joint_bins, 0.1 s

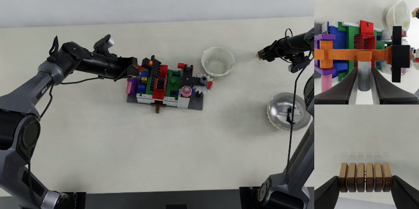R joints -20 136 -104 31 48 113, 525 -419 55, 43 23 -87, -46 89 1, 64. L joints -11 105 -72 -55 49 23, 385 82 161, 20 -66 -73, -11 -75 65, 15. Camera -17 -1 830, 40 1 -92, -2 -100 -2

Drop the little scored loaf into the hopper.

128 128 129 128 128 128 152 128 128 128 128 128 128 0
